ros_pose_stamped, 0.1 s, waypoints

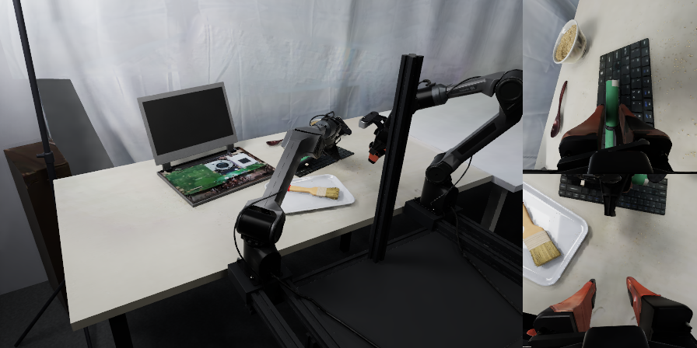R 194 -233 116, 38 2 -93, 34 -93 12, 47. L 436 -209 45, 60 -40 -69, -79 -20 -57, 18. Camera -639 630 665, 78 -41 -48, -47 -88 0
right_pose: {position: {x: 0.1943, y: -0.2328, z: 0.1156}, orientation: {x: 0.964, y: 0.181, z: 0.191, w: 0.027}}
right_gripper: {position: 0.0472}
left_pose: {position: {x: 0.4363, y: -0.2091, z: 0.0450}, orientation: {x: -0.672, y: 0.629, z: -0.386, w: 0.066}}
left_gripper: {position: 0.0184}

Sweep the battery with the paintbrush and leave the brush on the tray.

right_pose: {position: {x: 0.1946, y: -0.2322, z: 0.1162}, orientation: {x: 0.964, y: 0.182, z: 0.192, w: 0.026}}
right_gripper: {position: 0.0484}
left_pose: {position: {x: 0.4375, y: -0.2115, z: 0.0243}, orientation: {x: -0.671, y: 0.629, z: -0.387, w: 0.065}}
left_gripper: {position: 0.0000}
